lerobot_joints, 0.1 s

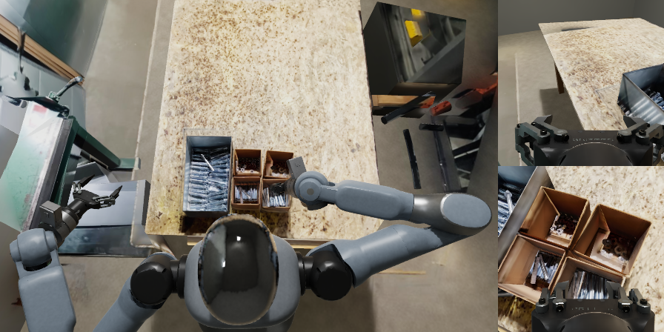R joints -122 -22 87 144 150 -26 58, 302 -138 170, 27 21 -94, 32 -94 -12, 55. L joints 130 -51 -111 -122 -53 34 51, 307 448 272, 77 -32 -56, -39 -92 -1, 103. Camera 21 -11 1248, 32 -2 -95, -3 -100 1
{"right_j1.pos": -121.8, "right_j2.pos": -22.2, "right_j3.pos": 86.7, "right_j4.pos": 143.6, "right_j5.pos": 149.9, "right_j6.pos": -25.8, "right_j7.pos": 57.5, "right_grip.pos": 53, "left_j1.pos": 130.0, "left_j2.pos": -50.9, "left_j3.pos": -111.2, "left_j4.pos": -122.4, "left_j5.pos": -52.7, "left_j6.pos": 34.1, "left_j7.pos": 50.9, "left_grip.pos": 100}

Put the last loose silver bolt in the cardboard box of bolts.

{"right_j1.pos": -118.7, "right_j2.pos": -19.6, "right_j3.pos": 88.4, "right_j4.pos": 137.7, "right_j5.pos": 149.5, "right_j6.pos": -32.9, "right_j7.pos": 55.4, "right_grip.pos": 58, "left_j1.pos": 130.0, "left_j2.pos": -50.9, "left_j3.pos": -111.2, "left_j4.pos": -122.4, "left_j5.pos": -52.7, "left_j6.pos": 34.1, "left_j7.pos": 50.9, "left_grip.pos": 100}
